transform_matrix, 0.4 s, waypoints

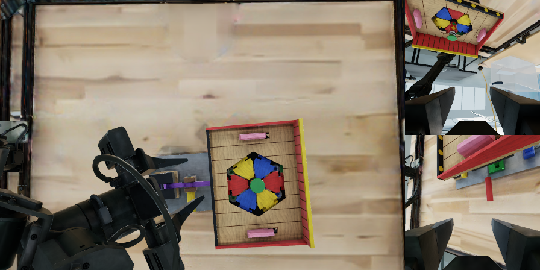R -236 -79 188, 43 54 -72, 1 -80 -60, 50. L -33 33 364, 32 -76 -56, 91 41 -4, 50. Camera 3 -4 870, 5 3 -100, 0 -100 -3
right matrix: 0.903 0.006 0.429 -0.236 -0.253 -0.800 0.544 -0.079 0.347 -0.600 -0.721 0.188; gripper: 0.050
left matrix: -0.259 0.912 0.317 -0.033 0.503 0.407 -0.763 0.033 -0.825 -0.038 -0.564 0.364; gripper: 0.050

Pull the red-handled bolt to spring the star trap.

right matrix: 0.911 0.003 0.412 -0.236 -0.248 -0.795 0.554 -0.082 0.329 -0.607 -0.723 0.195
left matrix: -0.258 0.913 0.316 -0.033 0.504 0.406 -0.763 0.033 -0.824 -0.038 -0.565 0.364
